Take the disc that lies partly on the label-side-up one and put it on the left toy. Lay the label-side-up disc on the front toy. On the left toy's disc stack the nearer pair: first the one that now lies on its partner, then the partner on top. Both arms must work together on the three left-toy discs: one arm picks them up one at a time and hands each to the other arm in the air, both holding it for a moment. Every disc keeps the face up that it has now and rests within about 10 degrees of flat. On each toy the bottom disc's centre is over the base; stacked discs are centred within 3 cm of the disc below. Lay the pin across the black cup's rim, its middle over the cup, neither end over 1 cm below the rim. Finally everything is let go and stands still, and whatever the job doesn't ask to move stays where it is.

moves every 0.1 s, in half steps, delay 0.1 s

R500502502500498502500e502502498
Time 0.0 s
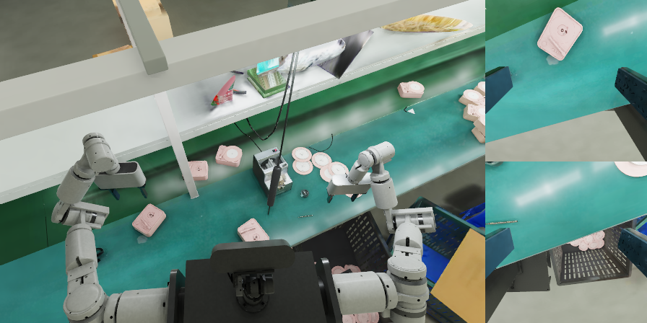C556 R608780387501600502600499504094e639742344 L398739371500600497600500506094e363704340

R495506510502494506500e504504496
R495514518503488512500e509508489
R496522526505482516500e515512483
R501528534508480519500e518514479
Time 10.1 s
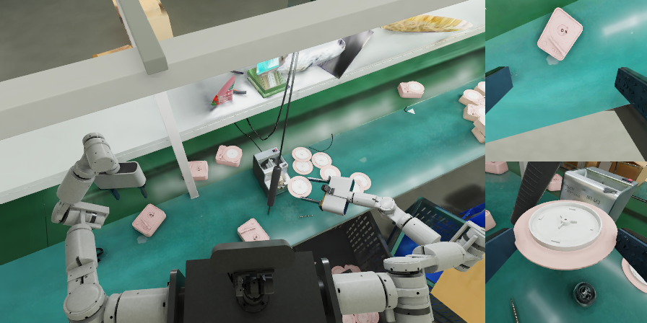C556 R569776396418541541540489591089e676730310 L398739371500600497600500506094e363704340

R474500400484492501500e523456484
R484498427488496503500e517466487
R493498456492498503500e509480491
R499500484e504492498
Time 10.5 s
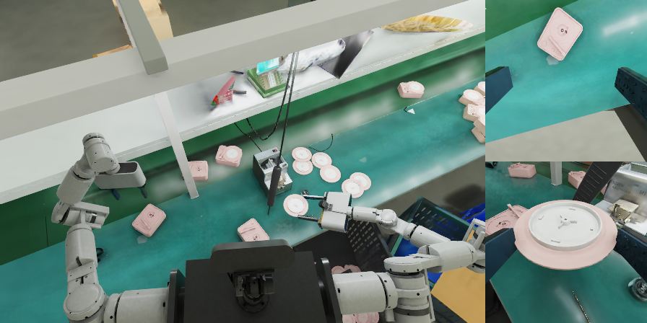C556 R564776376416543532536499593088e681722307 L398739371500600497600500506094e363704340

hold
hold
hold
hold
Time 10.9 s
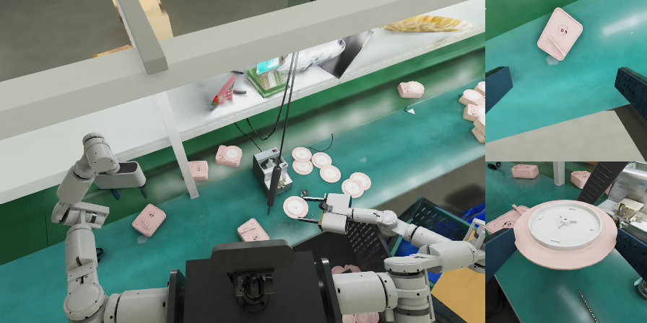C556 R563776375415543532535500594088e681721307 L398739371500600497600500506094e363704340

R492498501e498502504
R472492498500496502500e489512517
R445484494498490506500e480524530
R419476490499486508500e467536545
R401472488500484506500e456538557
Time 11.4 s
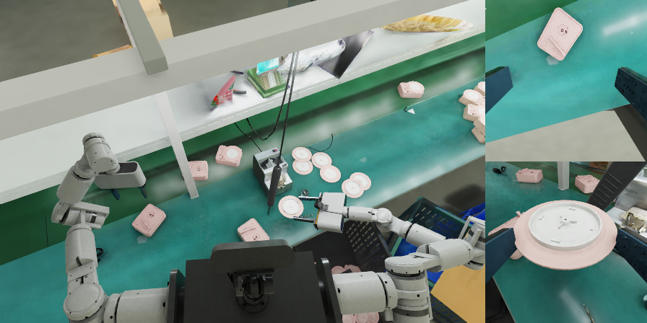C556 R556774375413541528532502595088e678724312 L398739371500600497600500506094e363704340

R392468484502482504500e449536568
R392468484504482502500e441530573
R399470486504482500500e437520573
R407474487506484498500e439512571
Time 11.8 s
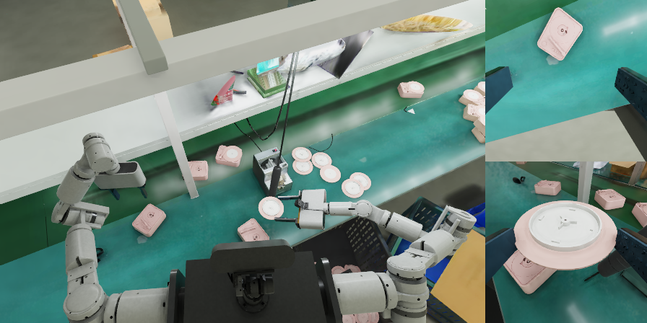C556 R534768372410539518520503598088e667731325 L398739371500600497600500506094e363704340

R421478488506488496500e444504560
R441482490506492496500e457500545
R465488495504494498500e474498526
R488496499e489498511
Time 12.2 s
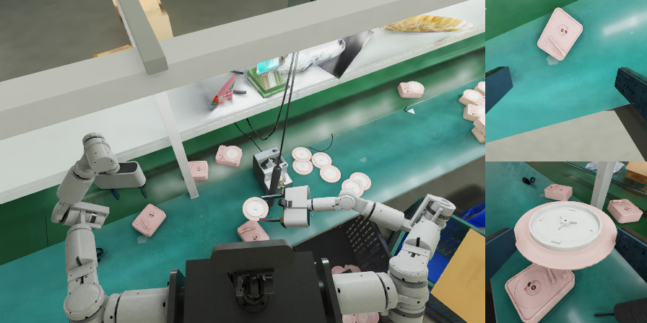C556 R520764370409541512513499599088e658732336 L398739371500600497600500506094e363704340

hold
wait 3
L502502500e500502500
L512508501500506496500e502506500
L524514504499514492500e504510502
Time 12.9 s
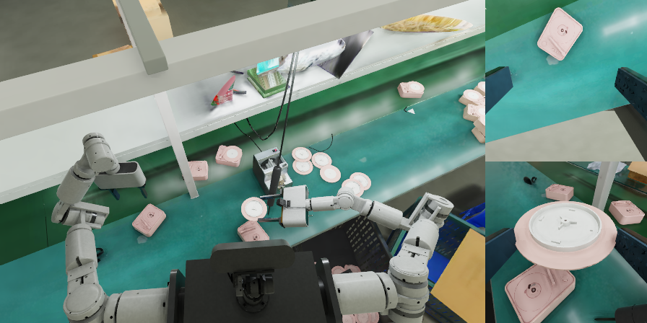C556 R519764370409541511512499599088e657732337 L398739371501600497600499505094e363705340

L535520505499520490500e508516501
L546528504499524486500e510522503
L558534504499528482500e510526503
L566536503498532480500e512530503
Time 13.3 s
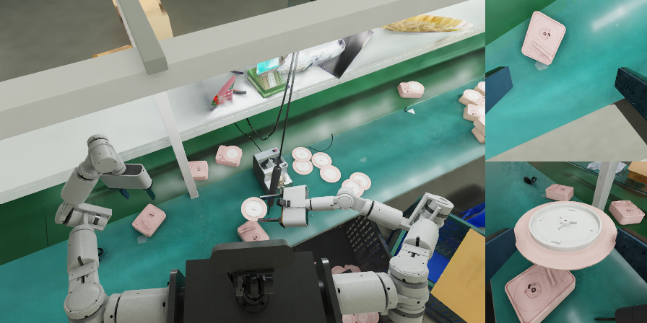C556 R519764370409541511512499599088e657732337 L406743373509600496599491489094e365708340

L575540504500536476500e516534503
L582542502502540474500e516538501
L588540499504542472500e518540501
L594540497506542469500e520544498
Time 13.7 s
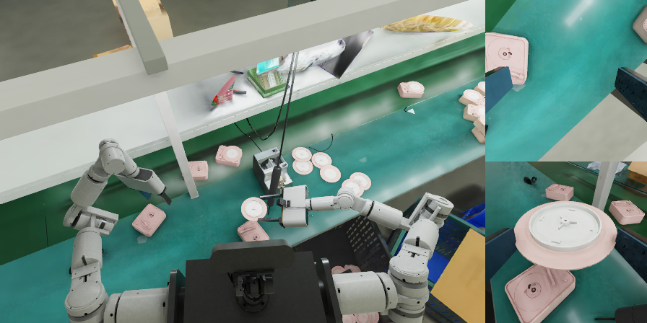C556 R519764370409541511512499599088e657732337 L422751373525597493588474461094e368715340

L598538497508542467500e522546496
L602536494509542465500e522548494
L604532492511540463500e521550490
L602528490515538461500e523550488
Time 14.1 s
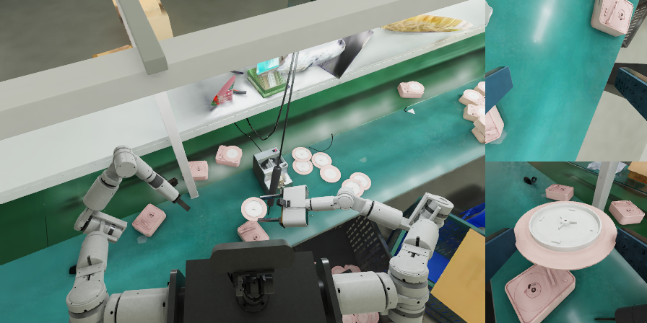C556 R519764370409541511512499599088e657732337 L443759373545589488562459434094e372725339

L602524490517536461500e523552486
L600520490519534462500e525548486
L596514493521530462500e525548484
L590510493523526462500e523548480
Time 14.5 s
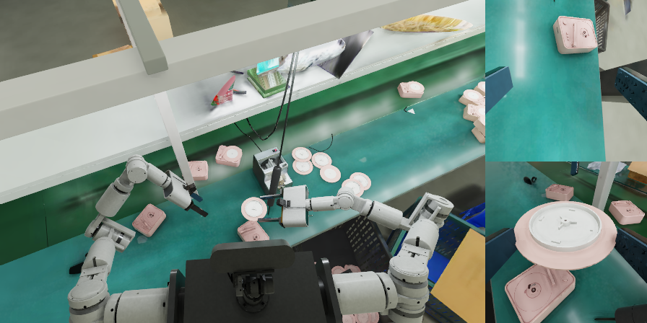C556 R519764370409541511512499599088e657732337 L465763371565575484529457414094e377735337

L586508493523522462500e522546478
L580506496523518464500e522544478
L574502496523516466500e522540478
L566500499524512470500e522538478
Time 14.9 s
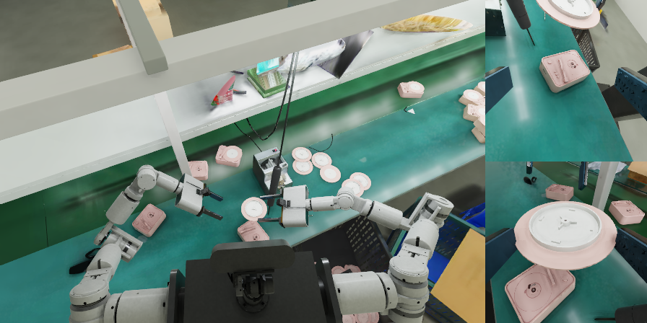C556 R519764370409541511512499599088e657732337 L482765371580558485503470405094e382744333

L558500500522508472500e520534478
L552500502522506474500e518532479
L544498503518504479500e517528481
L538498501517502483500e515522483
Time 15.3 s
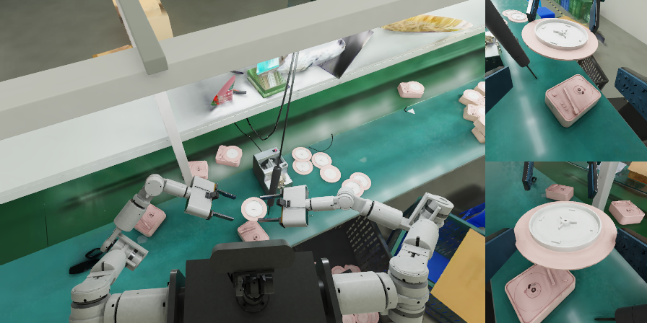C556 R519764370409541511512499599088e657732337 L494764371589543488492488401094e386751328

L530498502515502485500e513520485
L522498502511500487500e511516487
L516498503507500491500e507510491
L510500501506500496500e504506496
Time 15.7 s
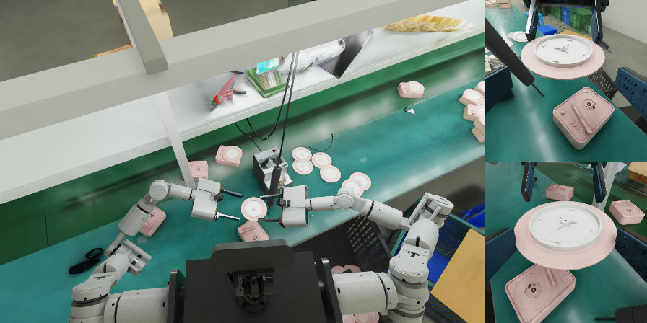C556 R519764370409541511512499599088e657732337 L500764371593535491490499400094e388755326

L504500500e502502498
hold
hold
hold
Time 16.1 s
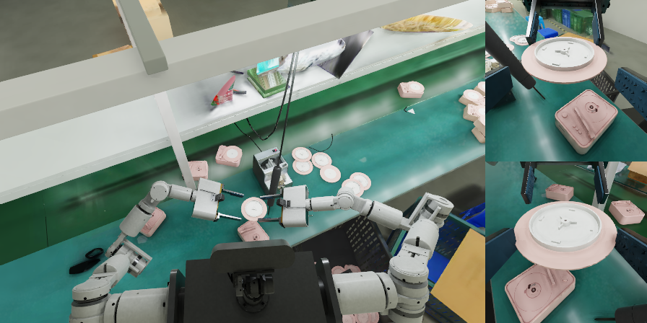C556 R519764370409541511512499599088e657732337 L501764372594534491491500400094e389756325

hold
L506502500
L510502499
L512502499
L510502499
L508502499502500498500
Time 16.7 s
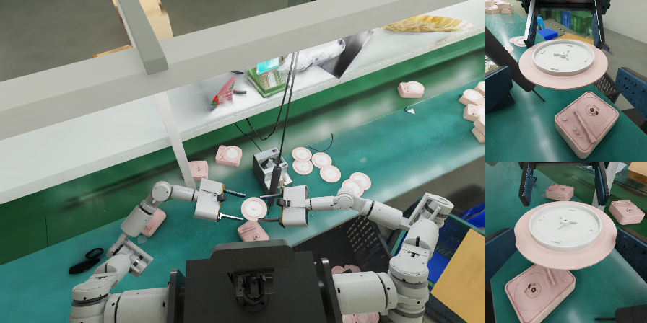C556 R519764370409541511512499599088e657732337 L503764371594533491490501400094e390756325

L508502499
L508502497
L506502500
L504502500
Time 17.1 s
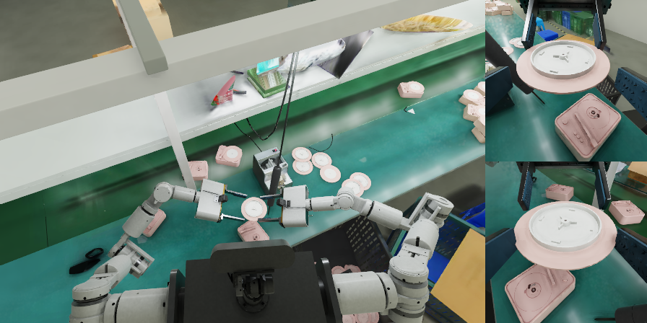C556 R519764370409541511512499599088e657732337 L504764371594533491490502400094e391757325

L504500500
L506500500
L506502500
L504502500
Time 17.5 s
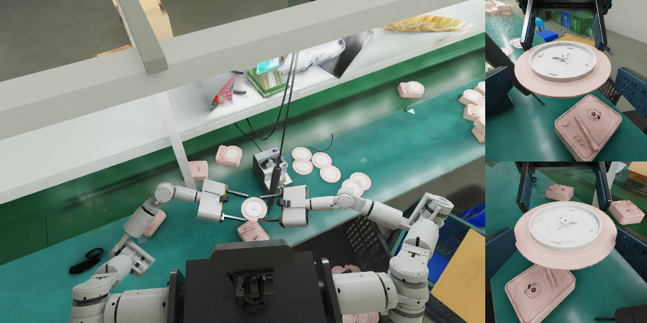C556 R519764370409541511512499599088e657732337 L505764371594533491490502400094e391757325

hold
L504500500
L504500498
L504500498
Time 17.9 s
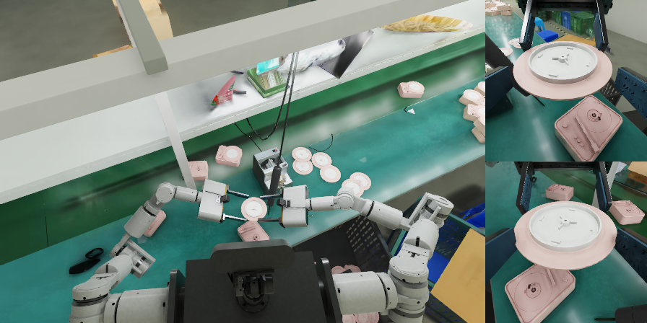C556 R519764370409541511512499599088e657732337 L506765371594533492490502400094e392757325

L506500500
L506500500
L504500500
hold
